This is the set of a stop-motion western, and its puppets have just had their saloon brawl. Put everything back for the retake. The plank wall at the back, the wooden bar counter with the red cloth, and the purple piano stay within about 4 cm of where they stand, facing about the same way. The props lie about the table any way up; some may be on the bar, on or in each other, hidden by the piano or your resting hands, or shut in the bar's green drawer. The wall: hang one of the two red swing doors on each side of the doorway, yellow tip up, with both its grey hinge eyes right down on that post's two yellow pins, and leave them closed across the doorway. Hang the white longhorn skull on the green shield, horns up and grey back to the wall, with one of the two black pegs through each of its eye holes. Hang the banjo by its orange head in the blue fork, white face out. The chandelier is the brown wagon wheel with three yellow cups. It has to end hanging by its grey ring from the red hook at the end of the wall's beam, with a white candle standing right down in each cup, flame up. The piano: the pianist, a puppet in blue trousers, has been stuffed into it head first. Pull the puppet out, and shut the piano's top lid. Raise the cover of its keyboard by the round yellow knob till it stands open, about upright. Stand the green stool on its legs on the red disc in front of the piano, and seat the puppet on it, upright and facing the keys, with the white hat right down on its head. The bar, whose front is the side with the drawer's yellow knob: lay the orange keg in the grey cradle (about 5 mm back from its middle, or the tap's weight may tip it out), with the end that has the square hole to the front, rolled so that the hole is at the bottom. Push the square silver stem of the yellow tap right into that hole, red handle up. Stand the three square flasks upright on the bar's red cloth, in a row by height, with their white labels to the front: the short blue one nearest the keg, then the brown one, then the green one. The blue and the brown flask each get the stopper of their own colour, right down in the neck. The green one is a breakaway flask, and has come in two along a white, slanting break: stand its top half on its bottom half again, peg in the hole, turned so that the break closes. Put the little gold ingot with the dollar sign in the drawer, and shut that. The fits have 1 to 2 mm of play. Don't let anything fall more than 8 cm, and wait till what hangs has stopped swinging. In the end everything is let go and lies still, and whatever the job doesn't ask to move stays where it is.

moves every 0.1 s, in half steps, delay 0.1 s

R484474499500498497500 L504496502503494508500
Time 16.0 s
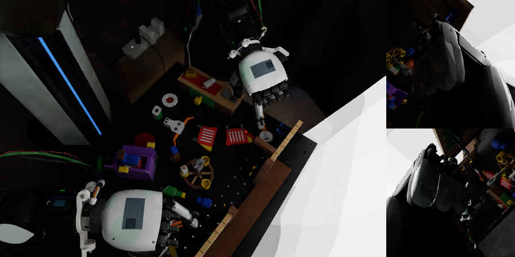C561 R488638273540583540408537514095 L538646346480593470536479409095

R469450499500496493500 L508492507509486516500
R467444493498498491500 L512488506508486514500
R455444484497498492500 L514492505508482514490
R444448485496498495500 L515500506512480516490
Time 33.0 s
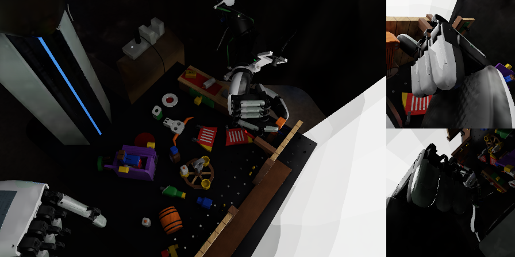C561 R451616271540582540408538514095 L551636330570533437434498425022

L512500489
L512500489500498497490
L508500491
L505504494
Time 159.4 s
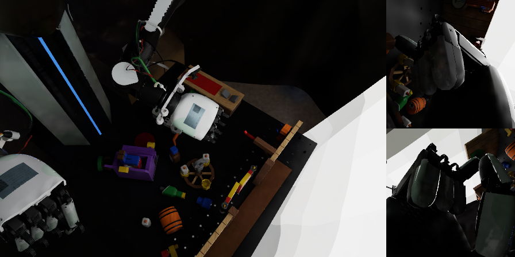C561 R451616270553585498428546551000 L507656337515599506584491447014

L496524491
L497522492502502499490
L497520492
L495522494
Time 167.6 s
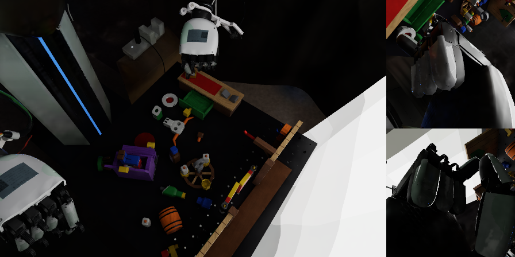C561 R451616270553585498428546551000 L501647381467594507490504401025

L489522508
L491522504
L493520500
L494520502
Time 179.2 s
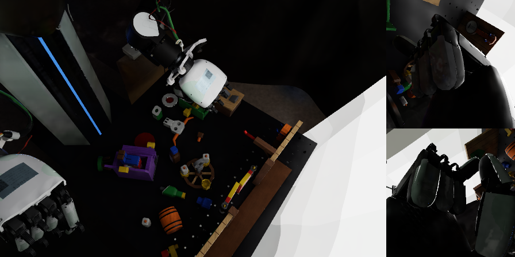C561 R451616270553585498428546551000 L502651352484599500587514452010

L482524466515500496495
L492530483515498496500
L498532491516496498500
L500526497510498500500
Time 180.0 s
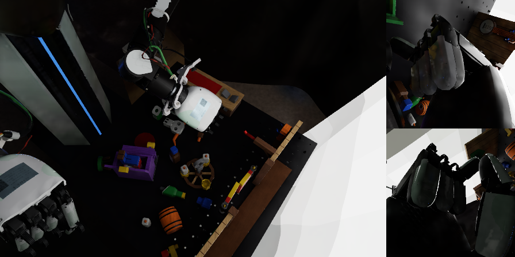C561 R451616270553585498428546551000 L501659347486598514588518457000

L506514508503498500500
L505510506
L505504504
hold
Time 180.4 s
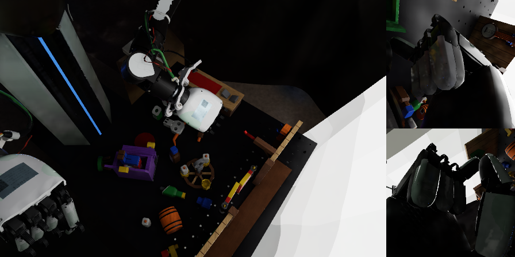C561 R451616270553585498428546551000 L502661348486598515589519458000

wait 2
L511500514
L519500531503500500500
L527500542
L531500541
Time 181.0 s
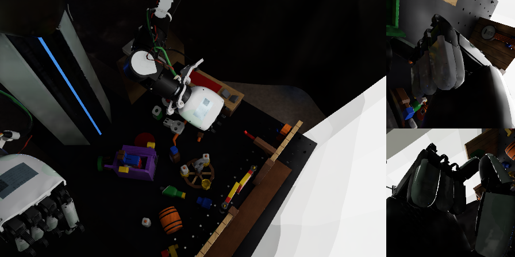C561 R451616270553585498428546551000 L503661350486598515588519457000

L527500535
L523500530
L519500526
L515500524
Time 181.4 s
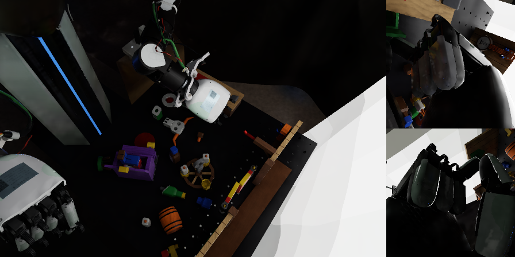C561 R451616270553585498428546551000 L507661355486598515588520457000

L514500522
L513500520
L512500519
L512500519
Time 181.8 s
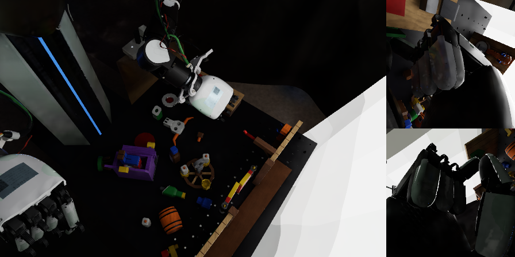C561 R451616270553585498428546551000 L509661357486598515588520457000

L512500516
L508500511
L504500509
L502500506
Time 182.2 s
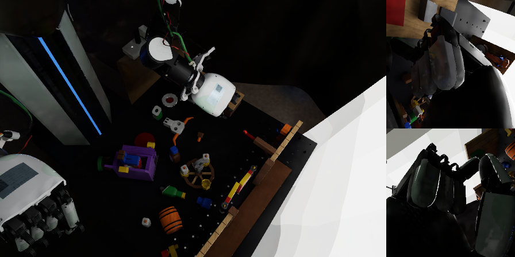C561 R451616270553585498428546551000 L510661359486598515588520458000

L502500506
L501500504
L501500504
L501500504
L501500504
L501500504
L502500503
L502500503
L502500503
hold
R517502502509508498514 L498476491
R534506505519514498508 L492452479
R554518515525512496519 L505432486497502500500
R560532517525512496518 L516424491491508502500
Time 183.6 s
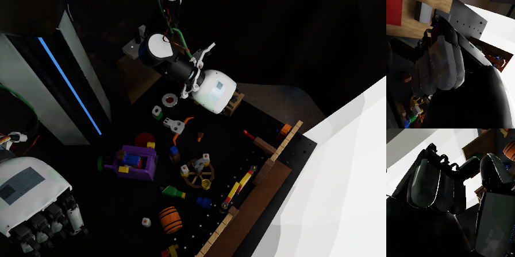C561 R454618270552585501431541560004 L510657360486597518589521459000

R555542516522512499514 L521428504490510503500
R552546516520510500523 L533430520491506502500
R549552515521510502521 L538432527492506503500
R548552514521512502516 L538434527490506503500
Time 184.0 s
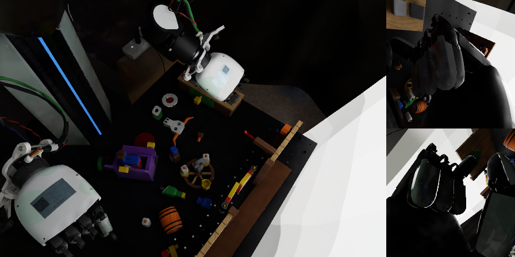C561 R462625272554584510438532572020 L514644361485597517585522451000

R548556514521512502524 L540434530488506501500
R551558514521512502521 L541434534490506503500
R548558514522512503517 L541436534490506503500
R548560514521512502526 L543438533488506504500
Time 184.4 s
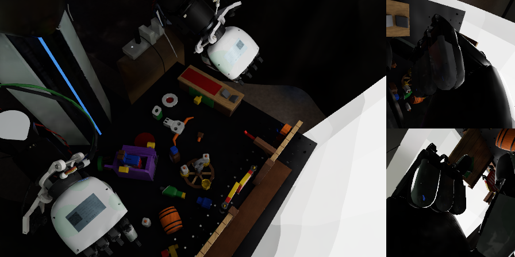C561 R471637274555581518447517583039 L521631368485598516580522444000

R550562513521512502522 L541440534488506504500
R544560515518510504517 L539446531490504503500
R534542512511506502511 L531460521491500502500
R528534511508502501508 L525472516491500502500
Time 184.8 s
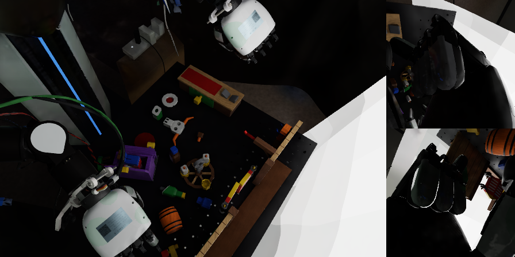C561 R478646275557579524453507588055 L527622374484598514577522439000

R523532510508502501506 L521478514491504502500
R518530507506504501505 L520482513491502502500
R515526506506502501505 L518484511494500502500
R512522506504502502505 L516486508496502501500
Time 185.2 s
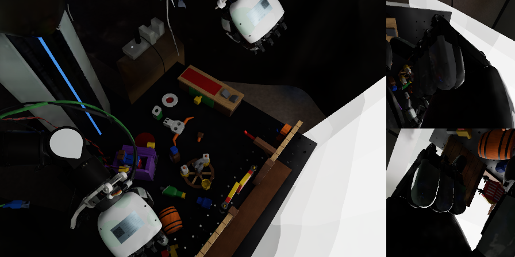C561 R481651277557578526455503589057 L530619377483598512575521437000

R511518502503502500500 L514488505
R511516504503502500500 L511490504494502502500
R508516504 L511490504
R510514503503502500500 L511488504
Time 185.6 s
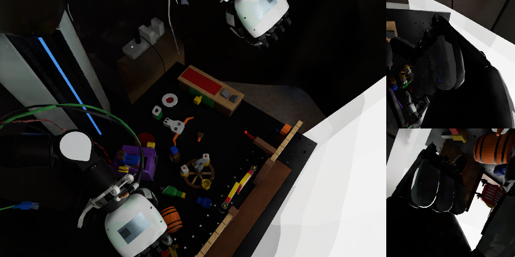C561 R483655277557577527456501590058 L532618379482598512573521435000

R507512502 L510490503494502499500
R506508501 L506492498
R503504500 L502496496
L501496494
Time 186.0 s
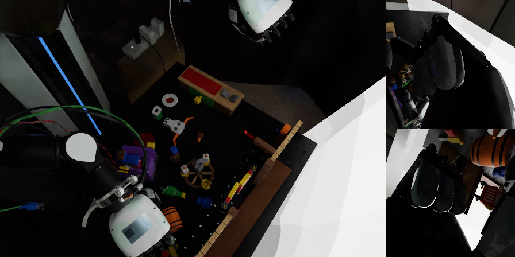C561 R484656278557577528457500590058 L534617380482598510573520435000

L501496494
L501496494
L501496494
L501496494
L499496496
hold
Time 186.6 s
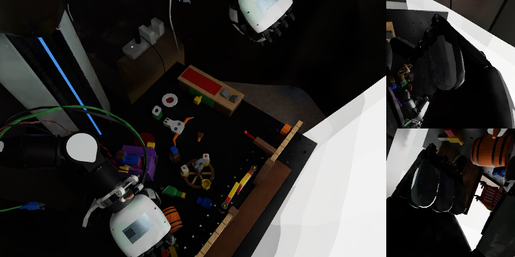C561 R484656278557577528457500590058 L534616380482598509573519434000

hold
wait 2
R504514499
R509524498
R507526500498502501500
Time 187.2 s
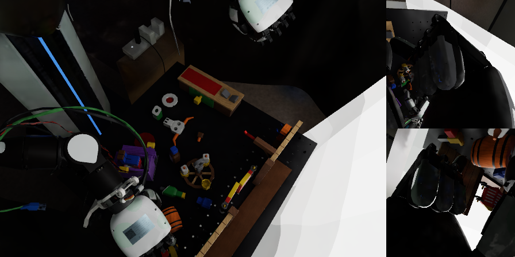C561 R485658277558577527457500590058 L534616380482598509573519434000

R506522505
R506518508
R506518508501498502500
R506516505
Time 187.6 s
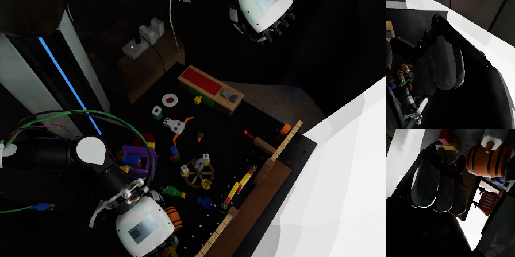C561 R486661278558577527458500591058 L534616380482598509573519434000

R505512504
R504512505
R504514505
R502510503
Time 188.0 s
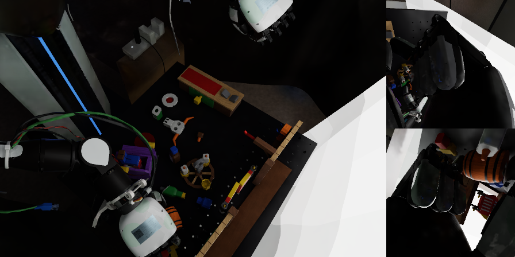C561 R487664278558577527458500591058 L534616380482598509573519434000

R501504502
hold
hold
R500500500500498500460
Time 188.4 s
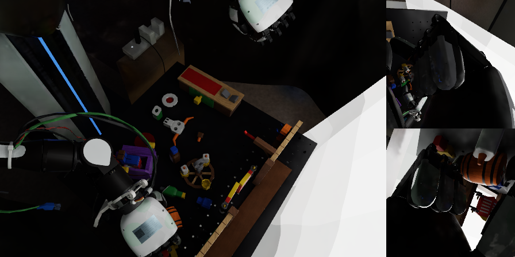C561 R487665279557577527458500591058 L534616380482598509573519434000

R500500500500498500460
R500500500500500500460
R500500500500500500460
R500500500500500500460
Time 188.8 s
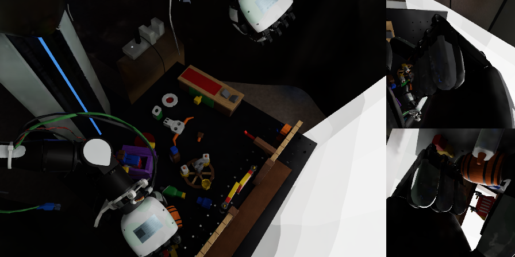C561 R487665279557577528457500590049 L534616380482598509573519434000

R499500498500500500460
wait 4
R499478498
R498454497498502501490
R502460496
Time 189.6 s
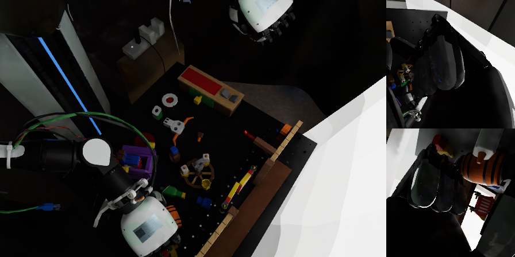C561 R486663279556578528456499590049 L534616380482598509573519434000

R505476496
R500492497
hold
hold
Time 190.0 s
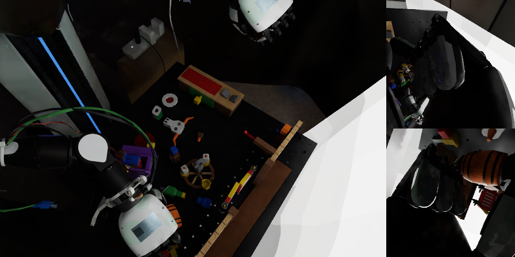C561 R487660279557578527457500590049 L534616380482598509573519434000

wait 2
R504470505500496493490 L502486513
R506440508498492487490 L504472525503498500500
R508422507498492484490 L503466530
R510424513493486488490 L504474542
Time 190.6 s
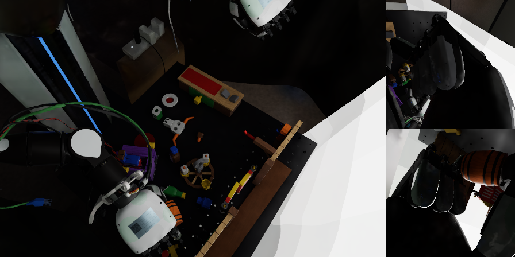C561 R488653280559575528454502589049 L534613382483598511573520434000

R513428518488482491490 L507484552
R518438527485478494490 L505496539
R520446530485476494490 L500502520
R521456534483476498490 L498502507
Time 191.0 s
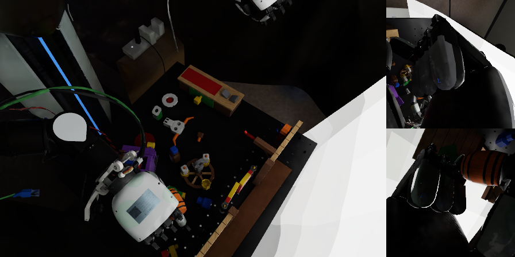C561 R490641283559575529444512582049 L535610389482598510574520435000

R522462536482474499490 L498500501
R525466539479472498490
R526470541476472501490
R527476545474472502490
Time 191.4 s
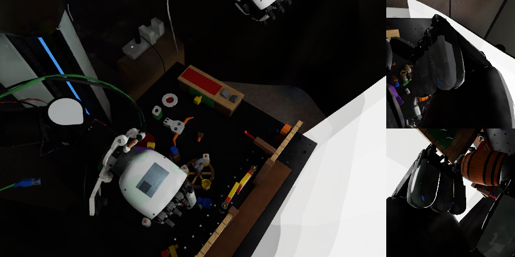C561 R494634288554580527431523568049 L535610389482598510574520435000

R531478547477470502490
R529484548475470504490
R529486545474472502490
R529490545472474503490
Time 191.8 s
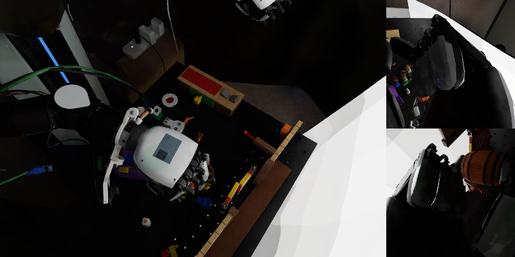C561 R498631295546586521419532549049 L535610389482598510574520435000

R529494545474474505490
R529494548474472505490
R530494550472472503490
R530496550473474501490
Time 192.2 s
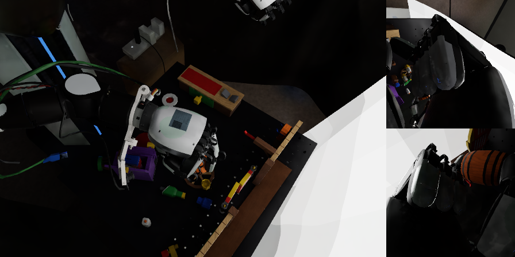C561 R503629302541591510411537527049 L535610390482598510574520435000

R530498550472474503490
R530502550472474503490
R531500551473474501490
R530500553471474502490
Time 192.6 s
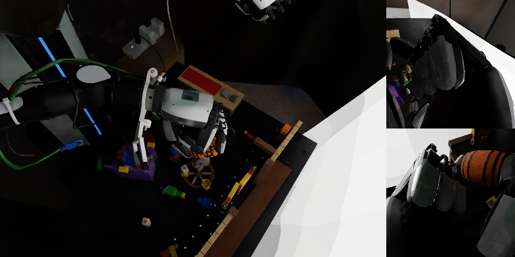C561 R508628309539592498408539504049 L535610390482598510574520435000

R529502555471476502490
R531502557470476500490
R530504560472474499490
R530506563473474501490
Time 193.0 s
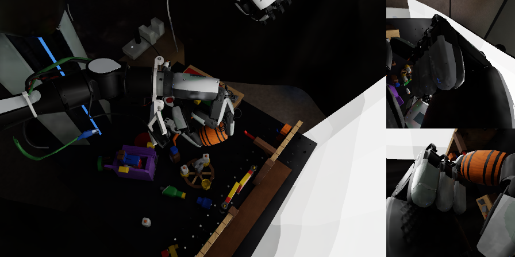C561 R513627318540590484409537481049 L535610390482598510574520435000

R530508563470474500490
R529508565472474499490
R528508567472474499490
R527510569470476497490
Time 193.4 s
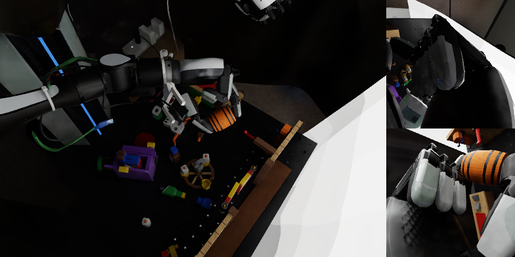C561 R519628328544585472414531459049 L535610390482598510574520435000

R527510572472476496490
R523516578472474496490
R522518579472474496490
R520524580473474498490
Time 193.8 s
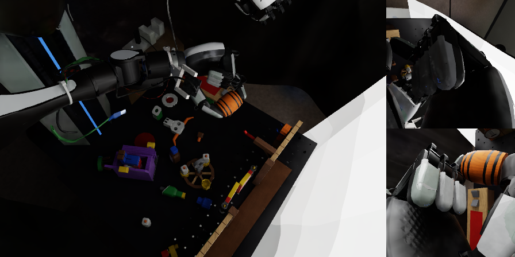C561 R523629339552577462423522440049 L535610390482598510574520435000

R520526583473474498490
R517532582472476496490
R513536578476480498490
R508534564483484500490
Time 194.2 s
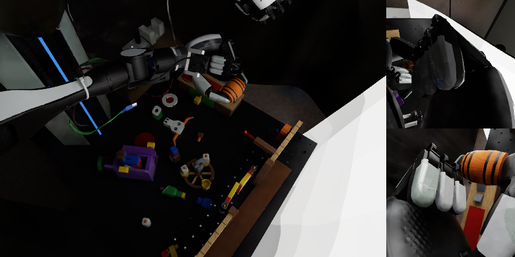C561 R527633352560567457434510425049 L535610390482598510574520435000

R505534546488490501490
R503532530491494502490
R503530520494496502490
R502524516496496501490
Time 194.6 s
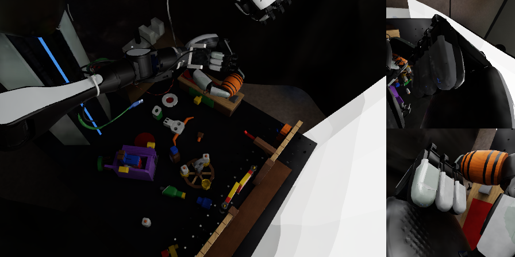C561 R527640360562565456440503420049 L535610390482598510574520435000

R502518513496498501490
R503516510
R501514512497498502490
R503514510
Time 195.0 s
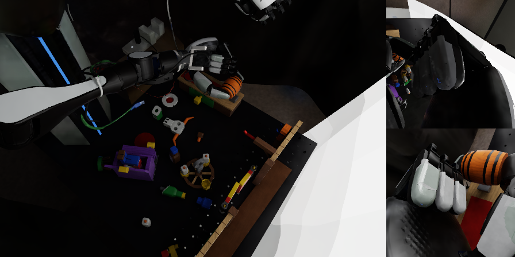C561 R528644362562564455440501420049 L535610390482598510574520435000

R503514510496498501490
R502512509
R500506507
R501502504
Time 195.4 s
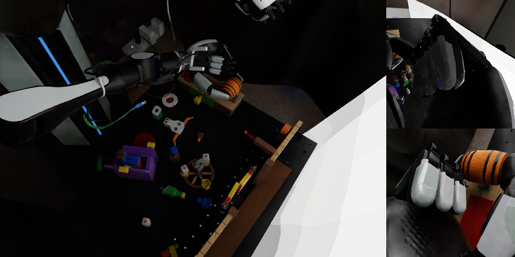C561 R528646363562564454441498419049 L535610390482598510574520435000

hold
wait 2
R504502499500500497490
R506504498502502496490
R503510498
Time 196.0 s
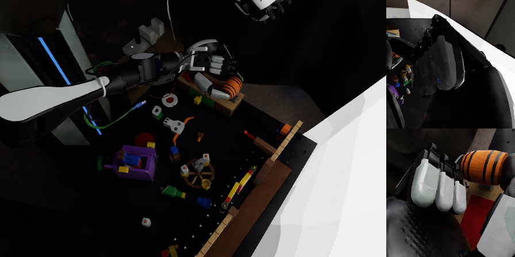C561 R528646363563563454441500419049 L535610390482598510574520435000

R502514499
R500516503
R498514501
R500508500
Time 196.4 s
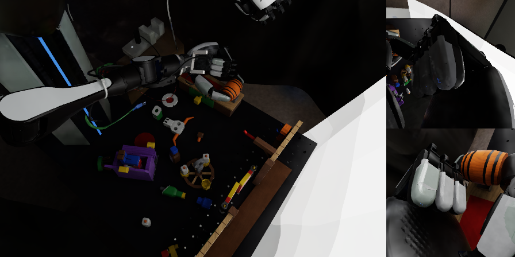C561 R529648363563563454441500420049 L535610390482598510574520435000

hold
hold
hold
hold
R500498500500500500519
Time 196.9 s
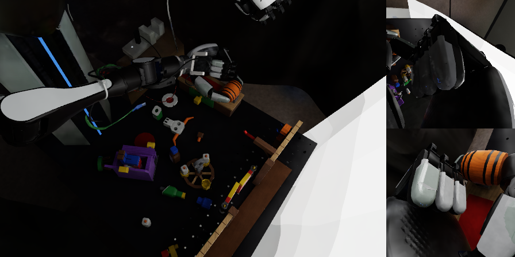C561 R529649363562563454440500420049 L535610390482598510574520435000

R500498500500500500519
R500498500500500500516
R500498500500500500509
R500500500500500500507
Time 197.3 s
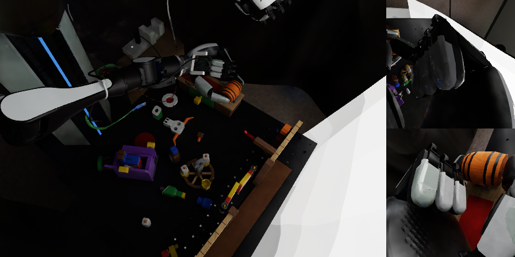C561 R529649363563563454440500420054 L535610390482598510574520435000

R500502500500500500506
R500502500500500500505
R498502501501500502505
hold
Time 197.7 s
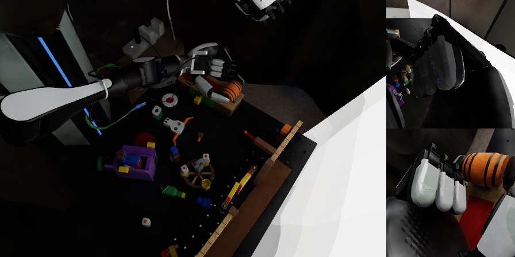C561 R529649363563562453441500420056 L535610390482598510574520435000

hold
hold
hold
R494480502
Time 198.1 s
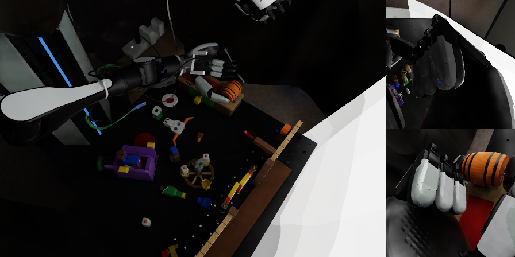C561 R529649363563563454440500420057 L535610390482598510574520435000

R490460503
R479440496504502499500
R470432480507508500500
R461446455512516503500
